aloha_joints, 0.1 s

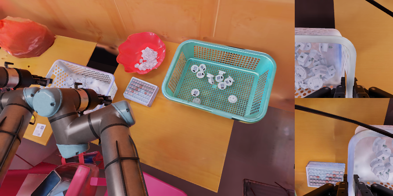R joints 125 -67 83 -126 -106 37, 552 248 144, 42 -3 -90, 7 100 0, 13. L joints 112 -77 97 -133 -101 25, 576 548 141, 42 -3 -91, 7 100 0, 14. Camera 331 -132 865, 32 27 -91, 28 -94 -18
[1.963, -1.341, 1.695, -2.321, -1.761, 0.430, 0.15, 2.188, -1.172, 1.456, -2.199, -1.846, 0.649, 0.15]

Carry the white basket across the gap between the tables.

[2.007, -1.223, 1.660, -2.393, -1.779, 0.472, 0.00, 2.217, -1.056, 1.399, -2.251, -1.855, 0.677, 0.00]
